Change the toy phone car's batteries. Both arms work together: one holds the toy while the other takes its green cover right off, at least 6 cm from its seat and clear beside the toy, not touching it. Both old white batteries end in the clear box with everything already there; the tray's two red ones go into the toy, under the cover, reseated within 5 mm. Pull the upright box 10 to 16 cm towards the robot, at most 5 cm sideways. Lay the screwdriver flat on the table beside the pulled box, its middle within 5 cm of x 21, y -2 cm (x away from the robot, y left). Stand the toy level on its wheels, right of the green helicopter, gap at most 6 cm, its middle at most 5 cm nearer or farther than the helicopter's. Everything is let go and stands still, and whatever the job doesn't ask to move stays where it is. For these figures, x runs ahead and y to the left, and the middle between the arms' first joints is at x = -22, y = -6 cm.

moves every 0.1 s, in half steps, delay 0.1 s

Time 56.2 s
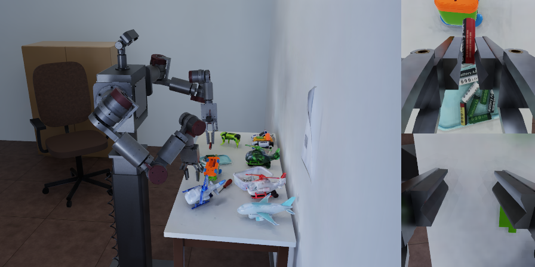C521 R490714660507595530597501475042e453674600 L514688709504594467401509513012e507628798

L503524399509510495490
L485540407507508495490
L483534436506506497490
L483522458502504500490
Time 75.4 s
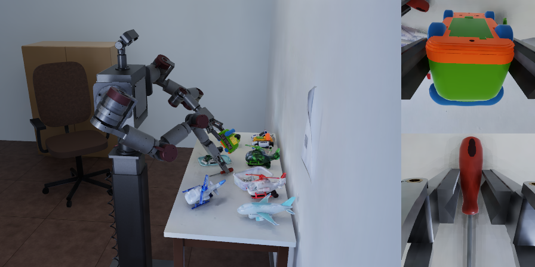C521 R534721697550585518541495409020e453664631 L534688732566562457555500584060e495650828

hold
R500500500500500500514
R500500500500500500513
R500500500500500500510
hold
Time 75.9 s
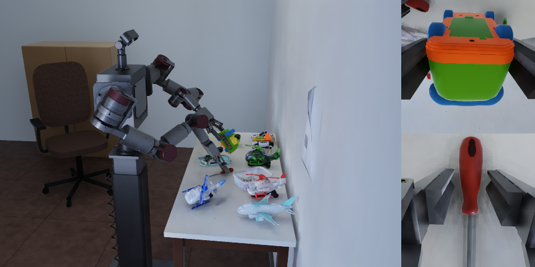C521 R534721697550585518541495409031e453664631 L534688732566562457555500584060e495650828

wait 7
R500480500
R500462500
R507440489
R511424477
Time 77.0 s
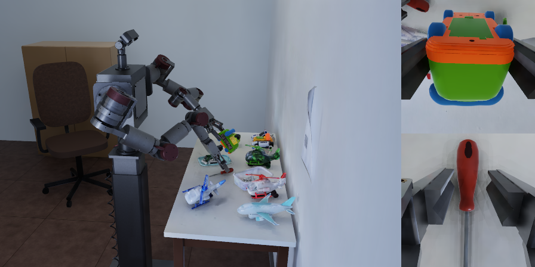C521 R533717696549585517541495409031e455663631 L534688732566562457555500584060e495650828

R525438451500498502500e546482465
R534454430501498506500e553482450
R542476413501500510500
R542494411501500512500
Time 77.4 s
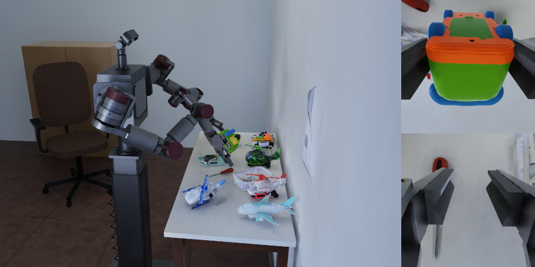C521 R538706685546587519543497410031e462660625 L534688732566562457555500584060e495650828

R532502430501502510500
R523500453501502506500
R511500477
hold
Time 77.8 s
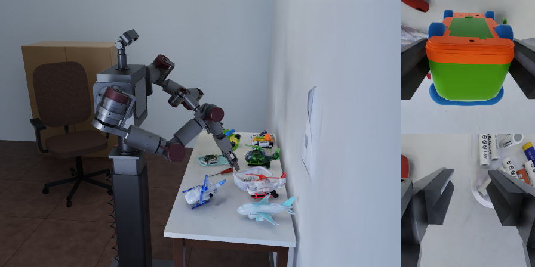C521 R544706673541589519543500410031e467658618 L534688732566562457555500584060e495650828

hold
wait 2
R510514503
R521528508
R521532510
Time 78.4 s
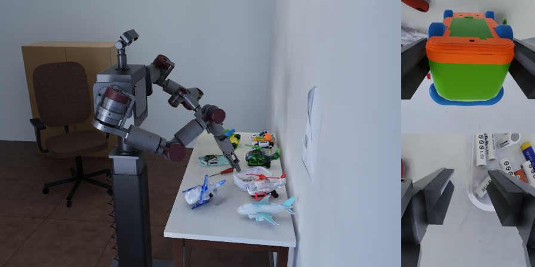C521 R546708672540589519543500410031e468658618 L534688732566562457555500584060e495650828

R519532510
R515528508
R511522507
R504512504500500500469
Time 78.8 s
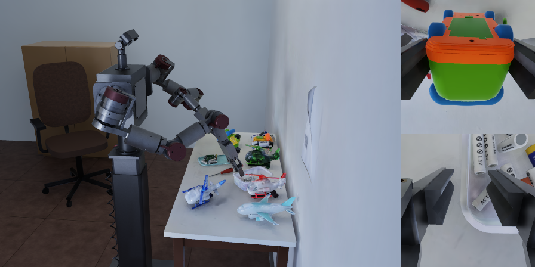C521 R550714673540589519542500409031e468657618 L534688732566562457555500584060e495650828

R500502502500500500469
R500500500500500500482
hold
hold
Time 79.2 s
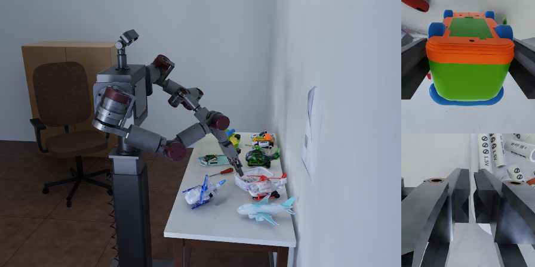C521 R550715673540589519543500410004e468657618 L534688732566562457555500584060e495650828

hold
hold
hold
hold
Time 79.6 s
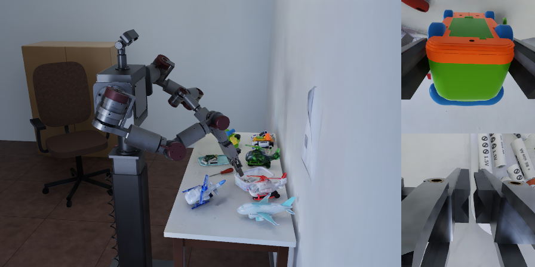C521 R550715673540589519543500410004e468657618 L534688732566562457555500584060e495650827

hold
R493500505508500503497 L505500477500498500490
R487500508515500506497 L511500454500496500490
R468502506513500507497 L515498422500494500490
R454502501506502503497 L519496403500492498490
R440506503 L524494395498492498490
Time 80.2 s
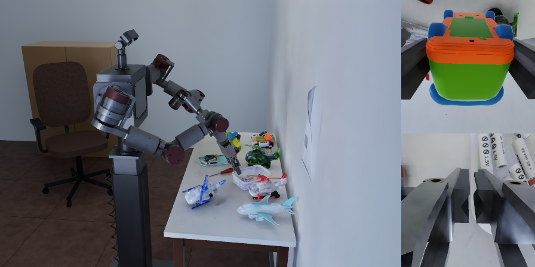C521 R546713676539588526544507411004e466660616 L537689721567563461550500586060e497650814

R436506501 L527494398498492500490
R433504497 L546496410
R433506494 L565494418500498500490
R434506489 L591498429
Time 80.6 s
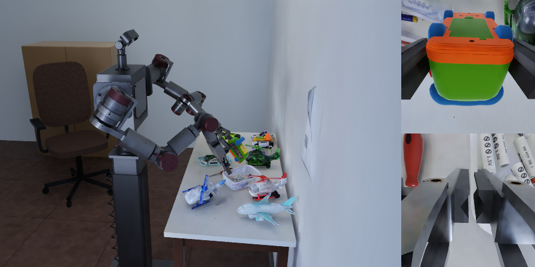C521 R534713676539588527543508410004e459667615 L546690702569563465546500589060e498647795

R434506487 L607498435
R434506485 L599512451
R436504485 L580528459
R448504488 L565548467
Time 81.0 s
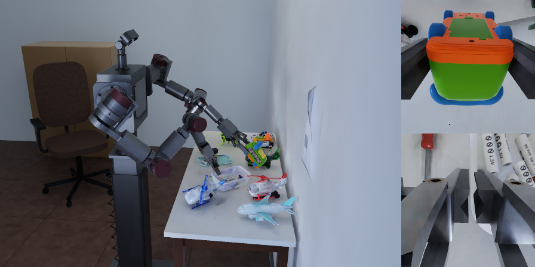C521 R520713674539588527544509410004e452672612 L567692691570562465545500589060e499641785

R463504492 L553562474
R481504496 L536552482
R494504499 L521536486
L507516491e499494490
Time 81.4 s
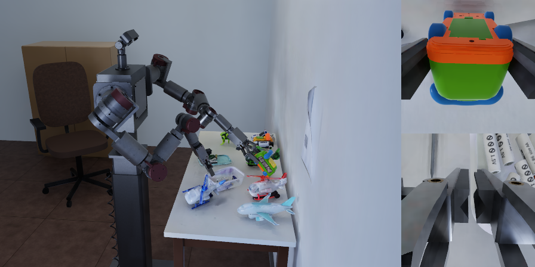C521 R514713672538588527544509411004e448675611 L578702686570562465545500590060e496641779

L502504498e504492500
hold
hold
hold
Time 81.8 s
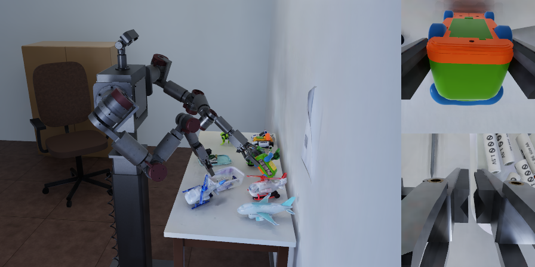C521 R514713672538588527544509411005e448675611 L578704685570562465545500589060e495641777

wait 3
R498502498500500502514 L506510503498500496505
R498502498500500502509 L513518507497500494500
R500500498500500500517 L503526512
R500500500500500500510 L491526511
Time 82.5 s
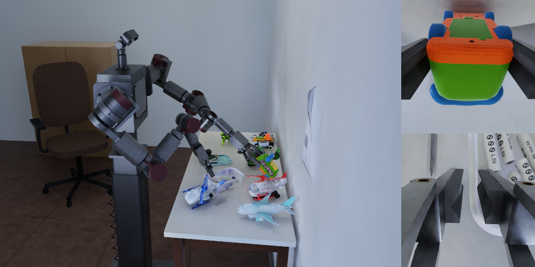C521 R513714672537589527543509410015e448675611 L580705685572560464545500589060e495642778

R491482493500500500510 L483528514502500504500
R483460488 L479528512503500508500
R484446480500500500509 L479526510503500508500
R485434472500500500507 L481526510503500506500
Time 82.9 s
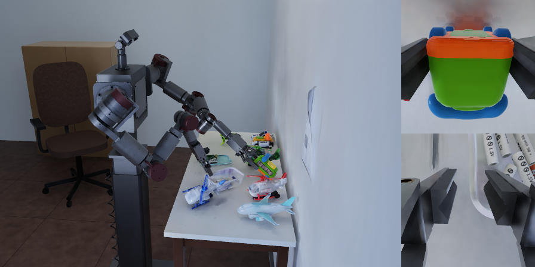C521 R510710670537589526543509410027e449674611 L577710687570562464545500589060e495644780

R489428457500500500516 L485526510503500506500
R498422446500500498512 L485528510503500506500
R501424441500500498518 L487526508503498506500
R502422443500500500512 L489526507503498506500
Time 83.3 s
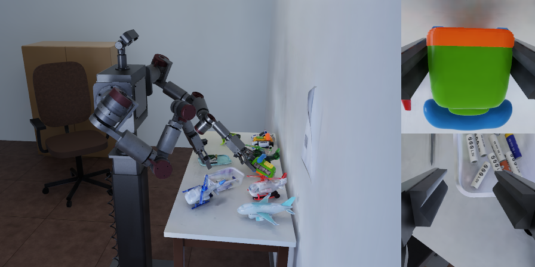C521 R508695660537589526543509410045e457669610 L574714689568565465546500589060e495645780

R501444458500500500512e548462476 L490524503503500506500e502494496
R503460472502500498506e536472476 L491526505503500506500e502492496
R502478484 L496520504503500506500
R504492496 L496520502503500506500
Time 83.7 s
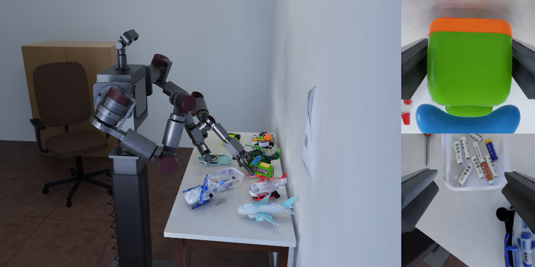C521 R508684653537589527543509410059e465663606 L572719690565568467545500589060e494644779

L496514502
L496504498
hold
hold
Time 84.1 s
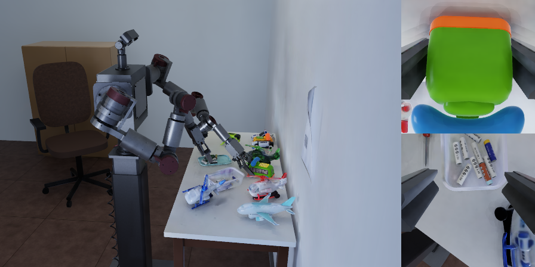C521 R508684652537589527543509410059e465663606 L572721690564570468545500589060e494644778

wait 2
L500502500500500500514
L500502500500500500512
L500500500500500500509
hold
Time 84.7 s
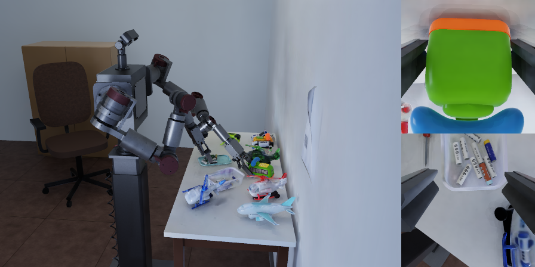C521 R508684652537589527543509410059e465663606 L572721690564570468545500589071e494644779

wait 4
L489488507
L477476513
L476468517
L472462519
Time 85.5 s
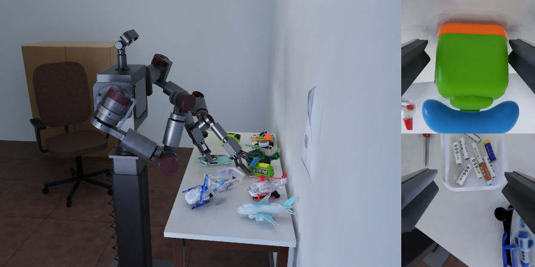C521 R508684652537589527543509410059e465663606 L567719692563570468545500589071e496644782

L468450520
L470440520
L470424521
L464414522
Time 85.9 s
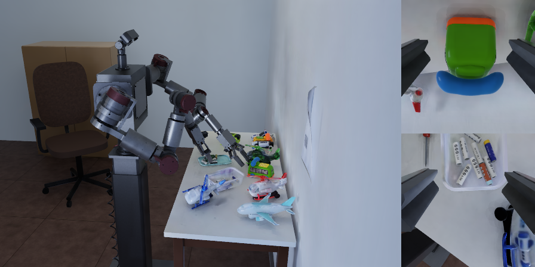C521 R508684652537589527543509410059e465663606 L560708696563570468545500589071e499642788

L466412524
L468412522
L477434513e517464506
L487458508e512472503
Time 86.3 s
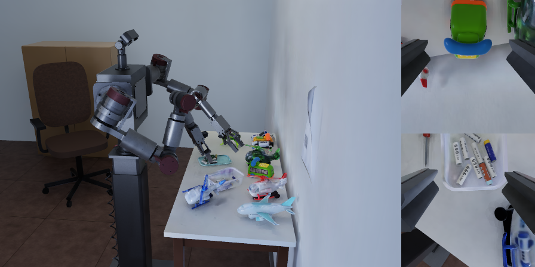C521 R508684652537589527543509410059e465663606 L553691700563570468545500589071e503636791

L496480504
L500494502
hold
hold
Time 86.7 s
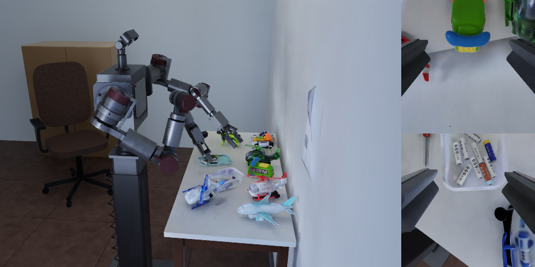C521 R508684652537589527543509410059e465663606 L551687701564570468545500589071e504633792

hold
hold
hold
hold
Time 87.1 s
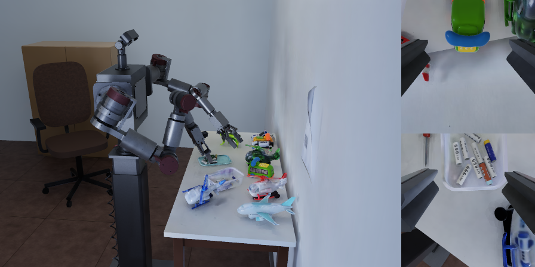C521 R508684652537589527543509410059e465663606 L551687701564570468545500589071e505633792

hold
hold
hold
hold
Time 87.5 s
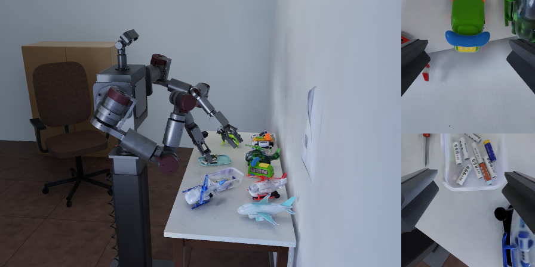C521 R508684652537589527543509410059e465663606 L551687701564570468545500589071e505633792

hold
hold
hold
hold
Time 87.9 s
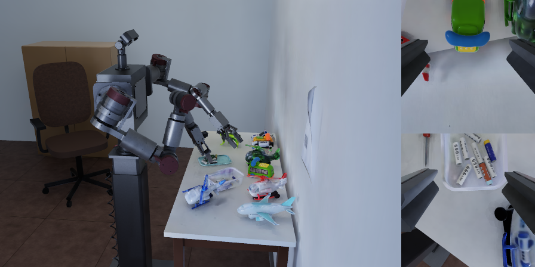C521 R508684652537589527543509410059e465663606 L551687701564570468545500589071e505633792

done
